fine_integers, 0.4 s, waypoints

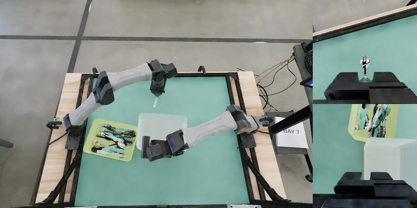R -120 -15 98, 16 34 -93, 99 -7 14, 1. L 192 17 83, 21 -4 -98, -25 -97 -2, 7. Camera -297 19 1019, 42 0 -91, -1 -100 -1
-11953,-1482,9784,-21294,-20433,-5392,55,19181,1689,8255,30890,-3888,3347,699

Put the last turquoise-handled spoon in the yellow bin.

-12030,-1544,10181,-21188,-20414,-5386,0,19220,1268,8587,30711,-3961,3202,0
